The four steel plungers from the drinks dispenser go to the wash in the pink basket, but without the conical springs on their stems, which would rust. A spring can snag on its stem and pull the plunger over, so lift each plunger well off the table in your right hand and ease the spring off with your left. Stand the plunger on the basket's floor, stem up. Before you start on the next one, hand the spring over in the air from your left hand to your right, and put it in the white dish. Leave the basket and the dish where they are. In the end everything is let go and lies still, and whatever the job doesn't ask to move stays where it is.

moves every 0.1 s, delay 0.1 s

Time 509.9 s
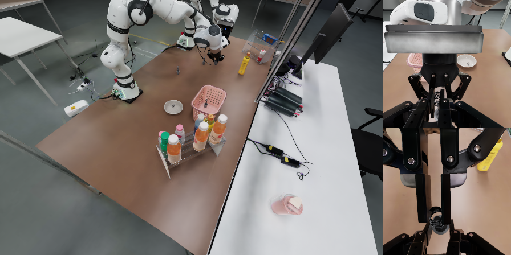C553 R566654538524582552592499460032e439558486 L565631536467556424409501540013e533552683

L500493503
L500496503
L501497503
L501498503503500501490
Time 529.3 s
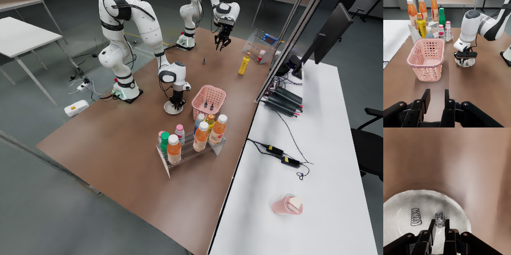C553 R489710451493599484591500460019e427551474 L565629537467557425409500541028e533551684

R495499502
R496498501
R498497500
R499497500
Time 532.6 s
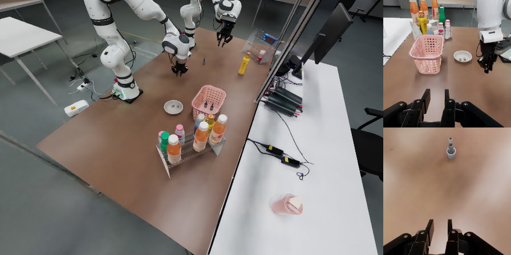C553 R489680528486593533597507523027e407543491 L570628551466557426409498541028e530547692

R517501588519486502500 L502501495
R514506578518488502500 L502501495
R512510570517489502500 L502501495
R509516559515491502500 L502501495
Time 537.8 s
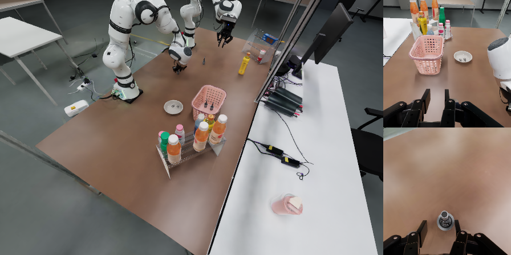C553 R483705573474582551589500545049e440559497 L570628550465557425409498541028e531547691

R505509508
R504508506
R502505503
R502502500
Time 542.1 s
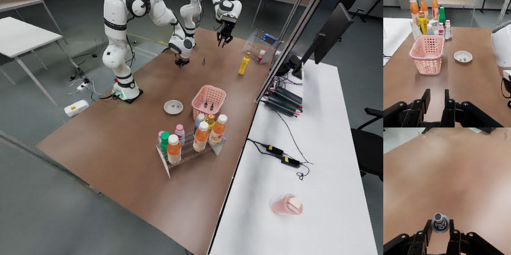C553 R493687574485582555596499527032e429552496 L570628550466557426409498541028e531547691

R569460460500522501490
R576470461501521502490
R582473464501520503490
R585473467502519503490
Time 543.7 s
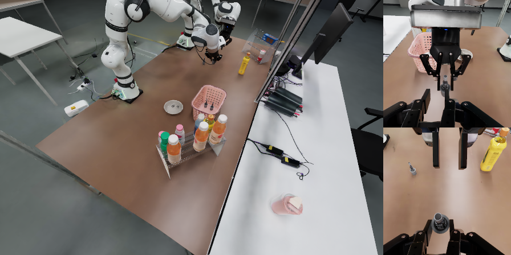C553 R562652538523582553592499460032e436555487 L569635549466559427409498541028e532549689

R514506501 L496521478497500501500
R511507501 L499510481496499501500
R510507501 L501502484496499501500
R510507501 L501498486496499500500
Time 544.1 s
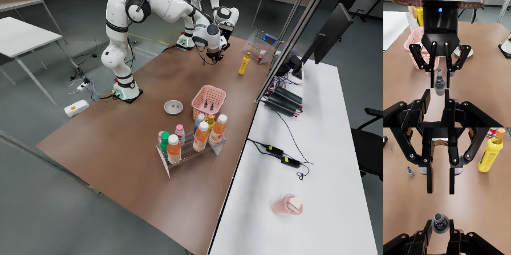C553 R563652538524581553592499460032e437556487 L567641546466559427409497541028e534551685

R509506501 L501496488496500500500
R507505501 L500497488496500501500
R504503501 L500498489497500501500
L500499491
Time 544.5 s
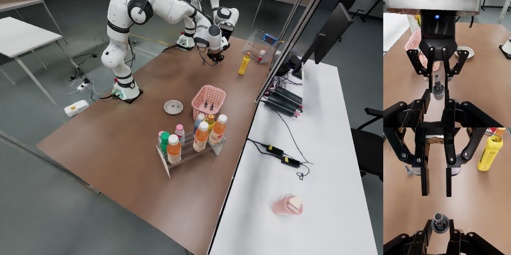C553 R566654538523582553592500460032e439558487 L567640545466558426409498541028e535551685

L501501493
R498497500 L502501496
R498498499 L502501499
R497498499 L502500501
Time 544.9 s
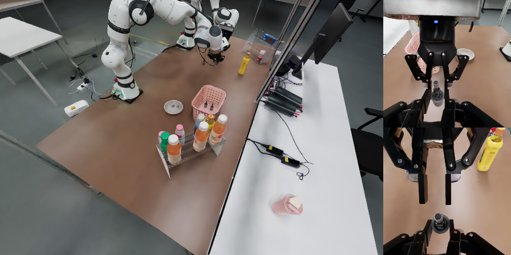C553 R566654538523582553592500460032e440558487 L567641543465557425409498541028e535552683

R497499499 L501499502
R497499499 L499498502
R497499499 L499498502
R497499499 L498499502
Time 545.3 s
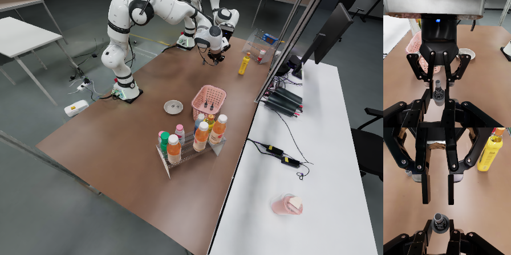C553 R566654538523582553592500460032e440558487 L568641543466557425409498541028e535552683

R497499499 L498499502
R497499499 L499499502
R497499499 L499499502
R497500499 L499499502
R497501499 L499499502
R498501499 L499499502
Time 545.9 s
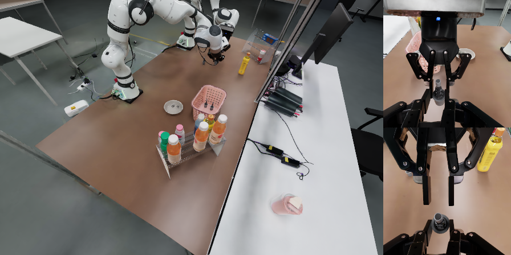C553 R566654538523582553592500460032e440558487 L568641543466557425409498541028e535552683

L499499502
L499499502
L499499502
L499499502
L497503497
L495507492
L493510487
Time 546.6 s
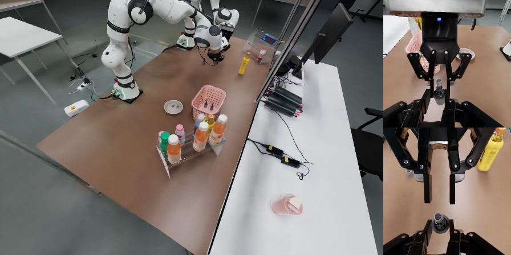C553 R566654538523582553592500460032e439558487 L567641543465557426409498541028e535552683

L492514484
L495516482
L498516481
L502513483
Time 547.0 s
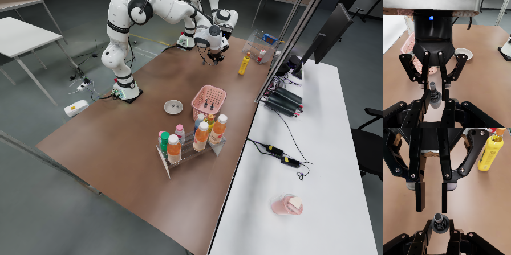C553 R566654538523582553592500460032e439558487 L564642541464557426409497542028e535553682

L504510485
L505507487
L505506488
L503505489
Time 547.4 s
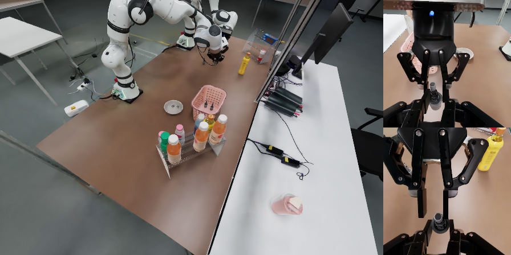C553 R566654538523582553592500460032e439558487 L564644539465557426409497541028e536554680

L502504492
L501503495
hold
hold
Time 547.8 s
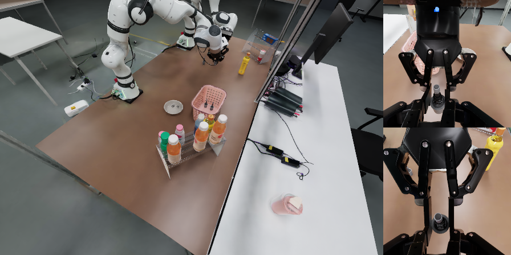C553 R566654538523582553592500460032e439558487 L565646537465557426409497541028e537556678

L500498502
L500498503
L499498503
L499498503
L499498503
L499498503
L499498503
L500498503
L500498503
L500498503
L499499502500500500472
L498501501500500500472
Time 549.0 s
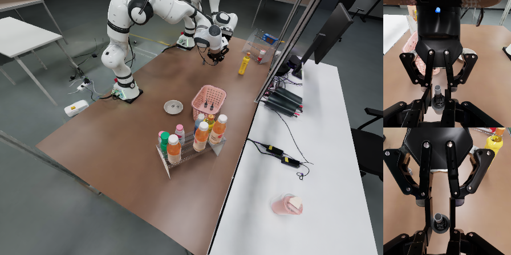C553 R566654538523582552592500460032e439558487 L565645537466557425409498541028e537556678

L498501501500500500472
L499502501500500500486
R499500502 L500502502500500500486
L500502502500500500486
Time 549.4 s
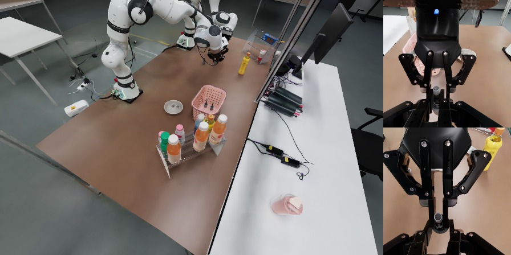C553 R566654538523582552592500460032e439558487 L565645536465557425409498541013e537556678

R499501501499495497490 L500499502499501498490
R499501501497490494490 L500495502498503495490
R499501501497487492490 L500492502498504493490
R499501501496486492490 L500489501497505492490
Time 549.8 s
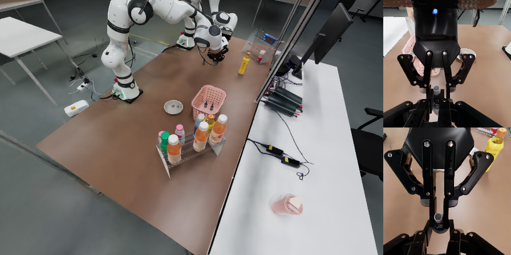C553 R566653538523582553594496465032e439558487 L565645537465556425410501543013e537555679

R499501501499496498490 L501487501498504494490
R499502501501505504490 L501487501499502496490
R499503501504512509490 L501487501501501499490
R499503501505517512490 L501488502
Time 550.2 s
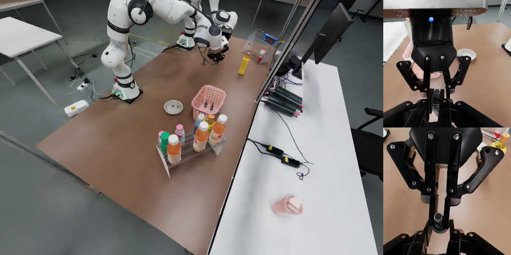C553 R566653538524582553593496464032e439558487 L565642537466556424411506545013e536555680

R498504501505519513490 L500488501502499502490
R498504501505519513490 L499489501503498504490
R499504500501507505490 L497488501505496507490
R499505499498495498490 L496486501506494510490
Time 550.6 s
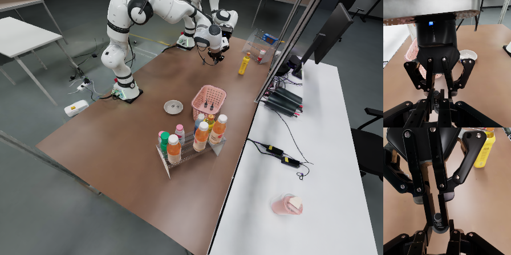C553 R566653538524582553586507450032e439558487 L566640537467556424410504543013e536554680

R499505498495484491490 L495484501507494510490
R499505499493477486490 L495483501506494510490
R499505499494480488490 L496486501505498505490
R498505500496484491490 L497489501503501501490
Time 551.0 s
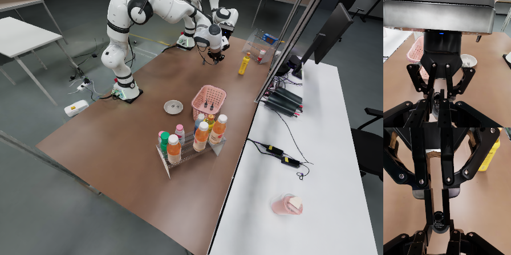C553 R566652538524582552593497463032e439558487 L565636536467555423407494536013e535553682

R498506500499497499490 L498489501502503497490
R498506500502506505490 L499488501501504495490
R498506500502508507490 L499490501501504496490
R498506500502506505490 L499490501501504497490
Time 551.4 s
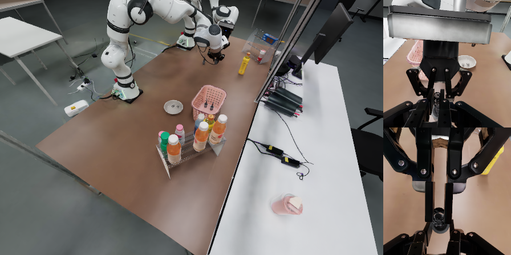C553 R566652538524582553593496463032e439558487 L565633537467555424407497538013e534552683

R498506500501502503490 L499492500502503498490
R498506500 L499493500502503499490
R499505500 L499492500502502499490
R499505500 L500491500
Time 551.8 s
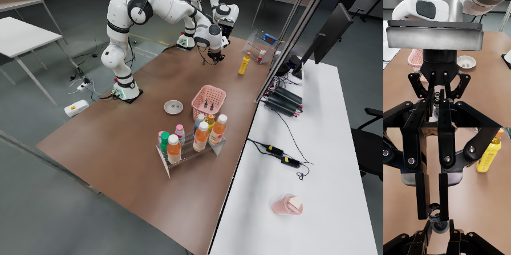C553 R566653538524582553592499460032e439558487 L565630537467555424408499539013e533551684

R499505500 L500493500
R500504500 L500495500503502500490
R501502500 L500498500503502501490
L500499500503501501490
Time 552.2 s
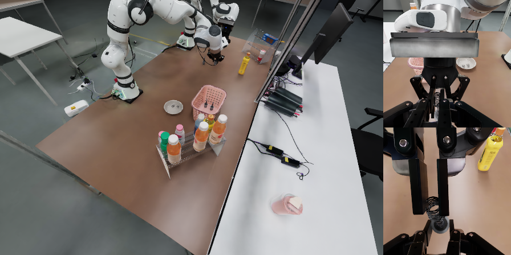C553 R565654538523582553592500460032e439558487 L565629537467555423408500540013e533551684

L501499500503501501490
R501498502 L501499500503501501490
R501498501 L501499499
R502498501 L502498498
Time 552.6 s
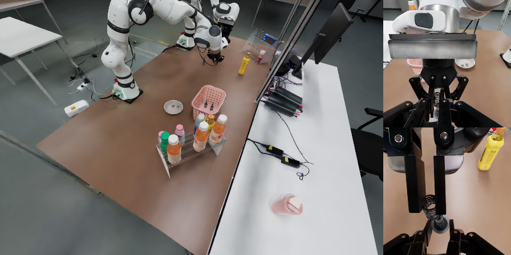C553 R565654538522582553592500460032e439558487 L565629537466557425409499541013e533551684

R502498500 L501499498
R502498500 L499501497
L498502497
L498503498
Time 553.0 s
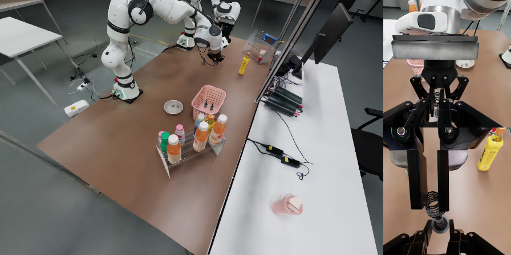C553 R566654538523582553592500460032e439558487 L565628537466557425409498541013e533551684

L500502498
L502502498
L502502499
L502502499
L501502498
L501502498
R493500484 L501502498
R486500467 L501501498
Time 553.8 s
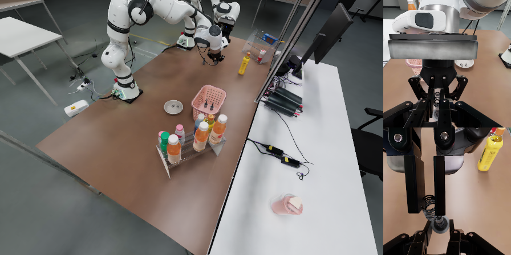C553 R566654538523582553592501460032e439558486 L564628537465557425409498541013e533551684

R477500440499495500490 L501500498
R468499418499489500490
R463496405499484500490
R463494401500481499490
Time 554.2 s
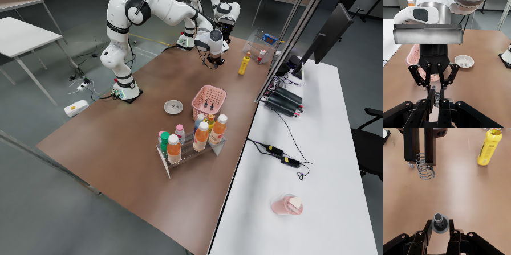C553 R562655518518582555595501468032e438557481 L565628537466557425409498541013e533551684

R465494403500479499490
R468496407499477499490
R472497408498476499490
R476500408498476500490
